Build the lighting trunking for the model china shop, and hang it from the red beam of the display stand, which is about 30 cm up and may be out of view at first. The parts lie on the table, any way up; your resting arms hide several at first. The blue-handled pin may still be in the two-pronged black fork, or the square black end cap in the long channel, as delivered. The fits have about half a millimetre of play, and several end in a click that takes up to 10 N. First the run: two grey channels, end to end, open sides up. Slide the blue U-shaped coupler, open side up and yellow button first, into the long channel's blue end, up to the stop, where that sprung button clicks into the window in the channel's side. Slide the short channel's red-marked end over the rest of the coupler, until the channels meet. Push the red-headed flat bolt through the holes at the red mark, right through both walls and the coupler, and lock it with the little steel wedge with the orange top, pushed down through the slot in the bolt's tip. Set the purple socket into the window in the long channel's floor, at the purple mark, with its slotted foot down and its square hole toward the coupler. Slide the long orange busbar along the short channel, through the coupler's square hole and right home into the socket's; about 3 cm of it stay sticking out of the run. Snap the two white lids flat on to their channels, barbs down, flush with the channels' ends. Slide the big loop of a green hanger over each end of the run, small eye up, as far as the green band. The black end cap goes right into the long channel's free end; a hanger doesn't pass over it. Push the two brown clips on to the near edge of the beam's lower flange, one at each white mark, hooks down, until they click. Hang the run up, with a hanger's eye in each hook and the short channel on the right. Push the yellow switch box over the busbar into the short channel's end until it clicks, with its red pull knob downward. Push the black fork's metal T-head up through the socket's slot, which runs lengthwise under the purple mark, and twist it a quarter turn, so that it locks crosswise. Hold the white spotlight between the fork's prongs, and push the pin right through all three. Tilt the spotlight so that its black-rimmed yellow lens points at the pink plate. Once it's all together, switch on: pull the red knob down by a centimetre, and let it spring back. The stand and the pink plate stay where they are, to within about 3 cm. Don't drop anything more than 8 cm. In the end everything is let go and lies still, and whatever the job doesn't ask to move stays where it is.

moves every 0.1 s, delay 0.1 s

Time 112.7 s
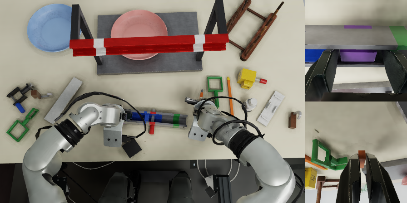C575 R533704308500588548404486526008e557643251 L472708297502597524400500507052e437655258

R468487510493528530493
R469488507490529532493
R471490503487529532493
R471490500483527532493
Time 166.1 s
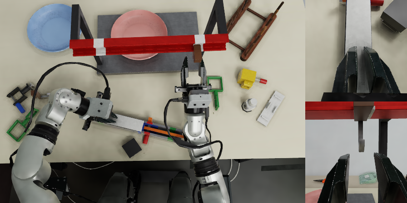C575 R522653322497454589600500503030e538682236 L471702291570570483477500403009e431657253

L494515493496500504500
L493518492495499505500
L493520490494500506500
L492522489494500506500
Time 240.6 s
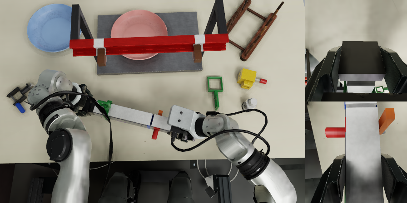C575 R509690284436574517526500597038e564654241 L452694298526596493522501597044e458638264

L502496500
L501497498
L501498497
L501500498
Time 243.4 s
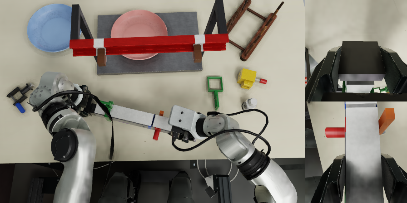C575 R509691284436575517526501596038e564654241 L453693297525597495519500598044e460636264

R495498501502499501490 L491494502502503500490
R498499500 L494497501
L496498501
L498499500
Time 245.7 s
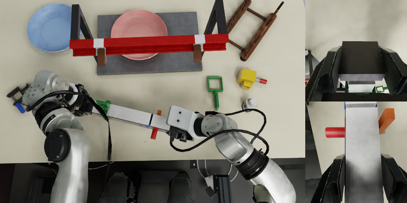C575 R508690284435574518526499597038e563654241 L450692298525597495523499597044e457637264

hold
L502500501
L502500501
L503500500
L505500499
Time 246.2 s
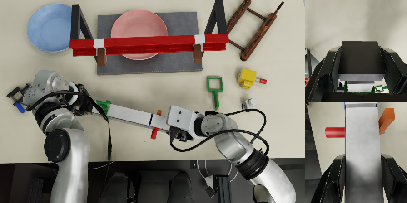C575 R508690284435574518526499597038e563654241 L451692298526596495523499597044e457637264

L504500500
L502499503
L502497503
L502496501
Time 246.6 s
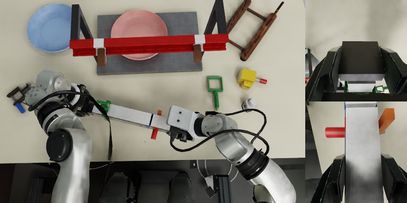C575 R508690284436574518526499597038e563654241 L452693298526597495523499597044e458637264

L501497498
L501498497
L501500498
L502502499
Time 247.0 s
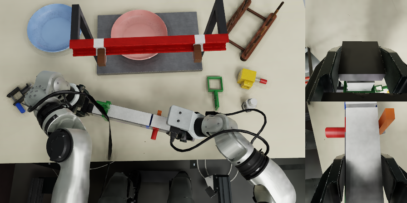C575 R508690284435574517525500597038e563654241 L452693297526596495521499598044e458636264

L502502501
L502502502
L503500502
L502498502
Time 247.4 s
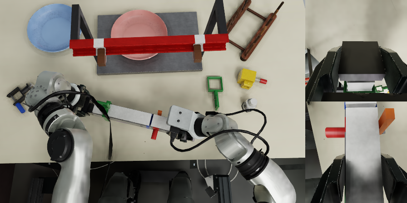C575 R508690284436575518526499597038e563654241 L452693298526597495522499598044e458636264

L503498500
L504498499
L506499498
L507499499
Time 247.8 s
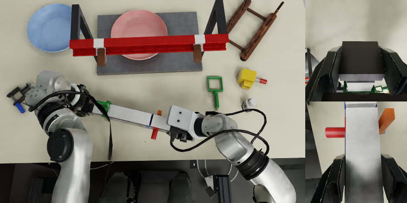C575 R508690284436575517526499597038e563654241 L452693297526597495520500598044e459636264

L509499499
L511498499
R498499501 L510498499
R497499501 L510498500500503499490
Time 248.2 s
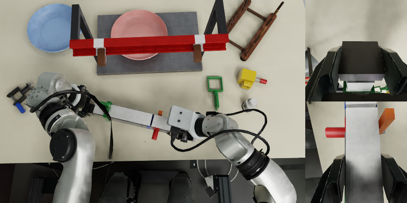C575 R509690284436575517526500597038e563654241 L452693297525597496518500598044e460636263

R495498501501499502490 L511498501501504499490
R493497500501499502490 L513498501501505499490
R491496500502498503490 L515498501501506498490
R500500500500500500490 L500500500500500500490
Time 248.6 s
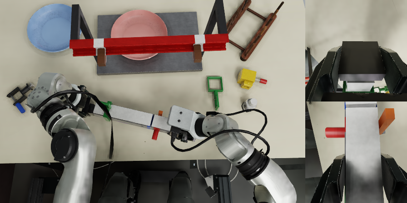C575 R509691284436575517526500597038e563654241 L452693297525597496517499598044e460636263

hold
hold
L503500500
L503500500
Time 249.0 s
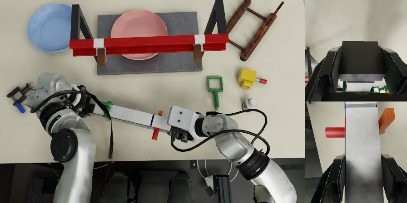C575 R509691284436575517526500597038e563654241 L452693297525597496517499599044e460636264

L500500503500505499490
L497501505500508499490
L498500505501507499490
L499499503501503500490
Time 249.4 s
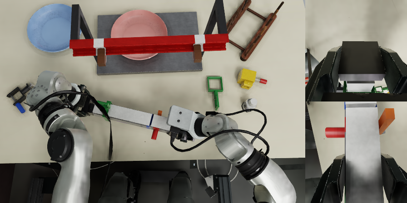C575 R508690284435574517525499597038e563654241 L452693298526596494523500597044e458637264

R502502499
R502502499
R501501499
R501501499
R501501499
hold
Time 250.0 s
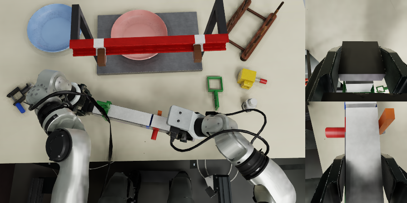C575 R508690284436575517526500597038e563654241 L452693298526596494524500597044e457637264

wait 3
L502500500
L503500499500499500490
L504500500
L503499502
L502498501
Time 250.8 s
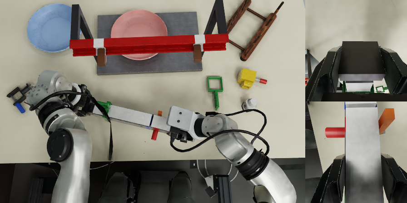C575 R508690284436575517526500597038e563654241 L452693298525597494523500597044e458637264

L502497500
L502498498
L501499496
L502501497
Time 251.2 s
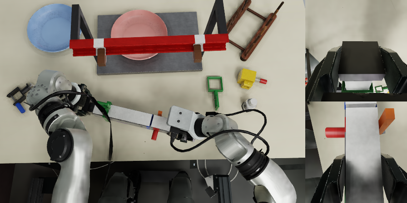C575 R508691283436575517526500597038e563654241 L452693298526596495522499598044e458637264

L502503498
L502503500
L503503501
L503502501
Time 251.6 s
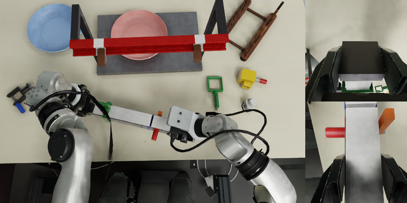C575 R508691283436575517526500597038e563654241 L452693298526597495522499598044e459637264

L503500501
L504500499
L504500498
L506501497
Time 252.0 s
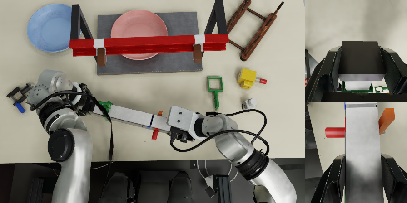C575 R508691283436575517526500597038e563654241 L452693298525597495521500598044e459637264

L508500498
L509500498
L511500498
L510500498499503499490
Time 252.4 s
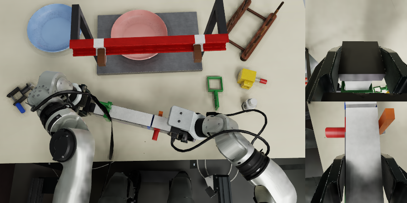C575 R509691283437575517526501597038e564654241 L453693298525597496519499598044e460636264

R498499501 L510500498499503499490
R495498501 L512500499500504498490
R493497500501498502490 L513500500500505498490
R491496500501498503490 L515499500500506498490
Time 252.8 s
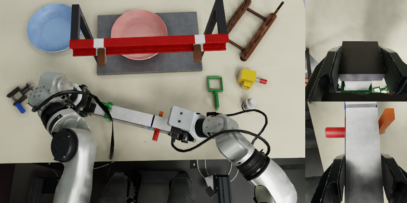C575 R509691283437576516526501596038e564654241 L453693298525597496518499598044e460636264

R500500500500500500490 L500500500500500500490
R500500500 L500500500
hold
L503500500
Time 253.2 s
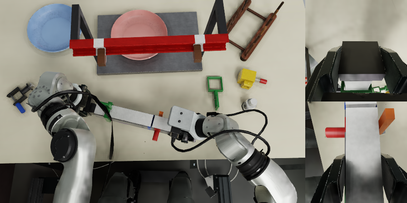C575 R509691283437576516526501596038e564654241 L453693298525597496518499598044e460636264

L504500500
R498500505 L497500502
R496500510 L491500504501501500490
R496501518500500501490 L484498512507499500490
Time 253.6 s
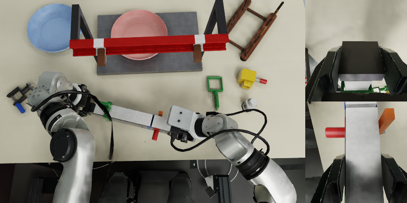C575 R508690284436575516526502597038e562654242 L451693299525597497519499598044e459636264

R497502524 L479497517513495500490
R499502526501501500490 L471494528523491501490
R502505524 L466491535530488502490
R504505515 L463492537536488503490
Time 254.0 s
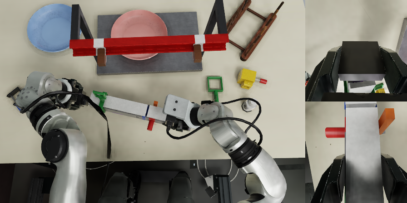C575 R505690292434573516525501597038e559655247 L444691308525595521511476596044e455638264

R505504508 L462492537539489503490
R505502502 L468491531540494504490
R504501501 L475489528542498504490
R503501501 L484484521542502503490
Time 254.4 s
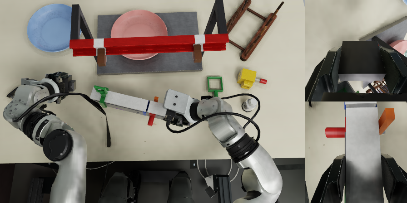C575 R506691294435574517526501597038e557655248 L435691320520575562505436576044e453647263

R503501501 L493478516543505502490
R503501501 L507478506542510499490
R503500501 L515482498542512496490
R502500501 L524489488539515493490
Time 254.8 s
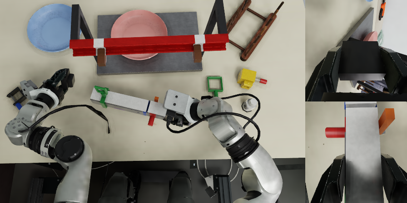C575 R506691294435574517526501597038e557655248 L436690322530540587507408539044e451663258

L531492483538516491490e489558458
L535489484532514491490
L533490487524510493490
L517488494515504497490
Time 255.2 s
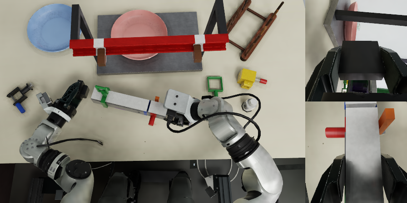C575 R506691294435574517526501597038e557654248 L449691315549505587498400506044e450679247

L502492497508500501490
L493492500505498502490
L492495499503497502490
L492496499502497501490
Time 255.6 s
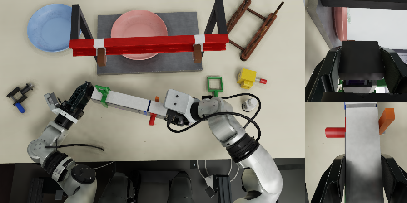C575 R506691294436575517526501596038e557654248 L452690315551499586497400501044e451682245

L492497499501497501490
L493498499
L495499499
L497499499
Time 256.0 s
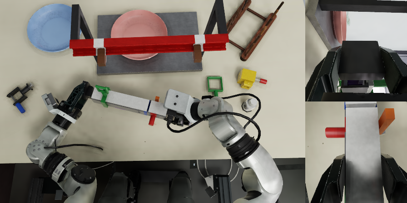C575 R506691294436575517526501596038e557654248 L450689315549499587498400500044e451682245

hold
hold
hold
hold
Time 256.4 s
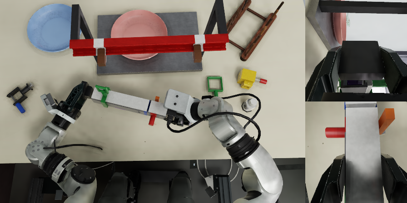C575 R506691294436575517526501596038e557654248 L450689314548499588498400500044e451682245

L502501498
L504502497
L504501497
L502500499
hold
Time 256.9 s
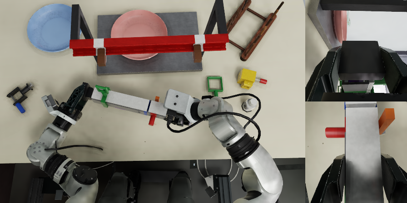C575 R506691294436575517526501596038e557654248 L450689313548499588499400500044e452682245

hold
hold
L501501500
L501502499499500499490
L502502499
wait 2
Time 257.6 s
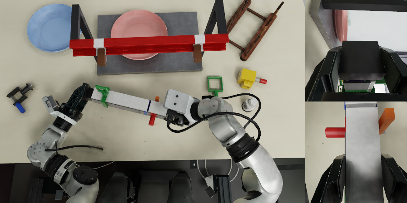C575 R506691294436575517526501596038e557654248 L451690313548500588498400501044e452682244

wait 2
L502499500
L505499499
L505499501
L503498502
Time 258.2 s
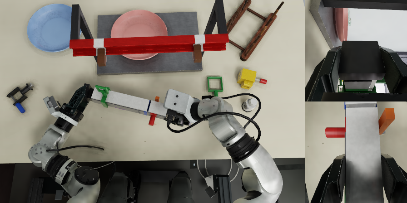C575 R506691294436575517526501596038e557654248 L451690313548500588498400501044e453682244

L502497502
L501497500
L501498498
L500499497e497504494
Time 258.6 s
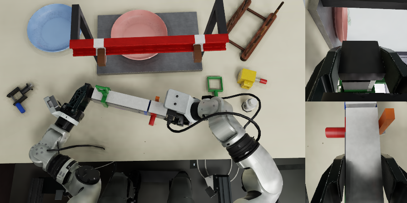C575 R506691294436575517526501596038e557654248 L452689313548500588498400501044e454683244

L501500498e496505492
L502501499
L502501502
L501502503
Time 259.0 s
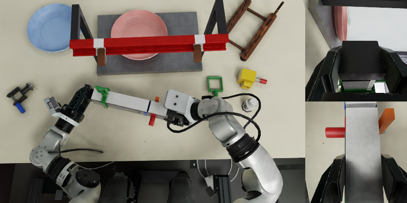C575 R506691294436575516526501597038e557654248 L452690312548499588498400501044e453684243

L501501503
L501500502
L501500500
L502500499e498504494
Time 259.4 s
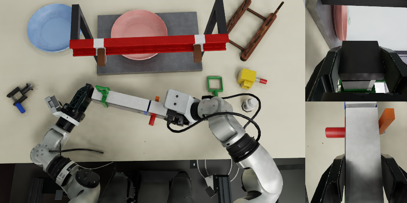C575 R506691294436575517526501596038e557654248 L453690313549499587497400501044e453684242

L503499499e498505493
L504499498
L505499499
L506499499
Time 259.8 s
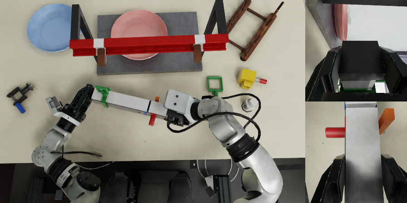C575 R506691294436575517526501597038e557654248 L453690313548500588498400501044e453685241

L506500499
L506500499
R498499499501499501490 L508500498500503499490e497503494
R495498499501499502490 L511501498500504498490e496504493
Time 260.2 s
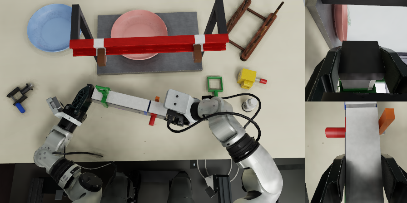C575 R506691294436575517526501597038e557654248 L454690313547500588498400501044e454686240

R495498499 L510501498500504498490
R493496499501498503490 L512500499500504498490
R492496498500497503490 L512501498499504498490
R492497497500497503490 L512502498499505498490
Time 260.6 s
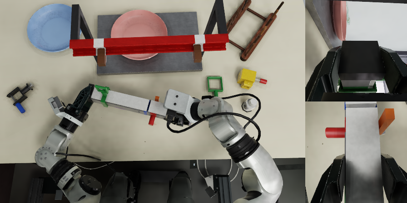C575 R506691294435574517526500596038e557654248 L455689313548499588497400501044e453686238

R490496497501497503490 L514502497499506498490e498502495
R487495497501496504490 L517502497500507497490e497503495
R487495496501496504490 L518500497500506497490
R486494496501495504490 L520501497500507497490
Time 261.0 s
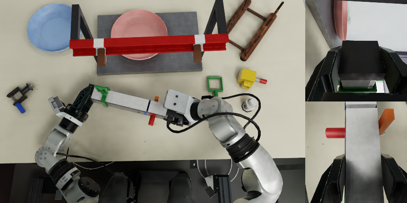C575 R506691294435574517526500597038e557655248 L455690313548500588496400502044e452687238

R484493496501495505490 L523500496500508497490
R484493495501495505490 L522500495500509498490
R500500500500500500490 L500500500500500500490
hold
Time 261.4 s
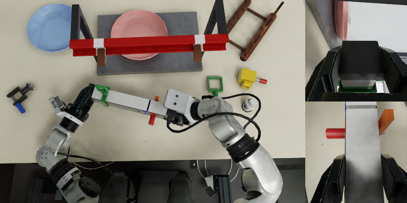C575 R506691294435574518526500596038e557654248 L455690313548500588496400503044e452687237

hold
R498500499 L502500500
R498500499 L503500500500501500534
R498500499 L503500500500501500534
L502500500500501500529
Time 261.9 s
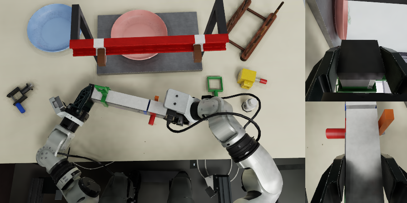C575 R505691294435574517525500597038e557654248 L456690313549499587495400502067e452687238

L497501500499499501509
L497501500
L497501500
hold
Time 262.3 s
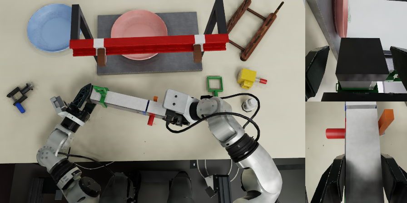C575 R505691294435574517525500597038e557655248 L456690313549500587496400503076e452687238

L495498494
L493497488
L491495482
L491496480
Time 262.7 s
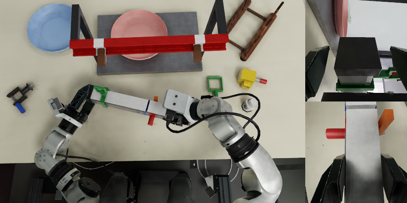C575 R506691294435574517526500597038e557654248 L454689310549501587496400503076e452687236

L482496473500498501500e493508480
L475497467499495503500e490509473
L456503470495484511500
L441507478493475518500
